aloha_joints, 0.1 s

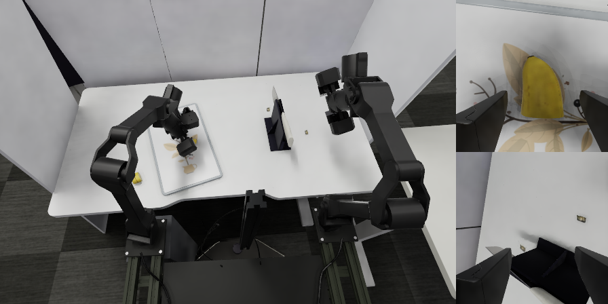R joints -3 71 68 -51 0 73, 323 -305 229, 59 -2 -81, -79 -27 -56, 50. L joints -16 103 73 -52 12 51, 333 162 52, 9 -25 -97, -93 -37 1, 57. Camera -163 26 840, 48 -2 -88, -7 -100 -2
[-0.276, 1.789, 1.275, -0.900, 0.211, 0.897, 0.67, -0.044, 1.237, 1.184, -0.890, -0.004, 1.268, 0.58]

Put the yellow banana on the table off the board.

[-0.276, 1.813, 1.231, -0.834, 0.215, 0.897, 0.67, -0.044, 1.237, 1.184, -0.890, -0.004, 1.268, 0.58]
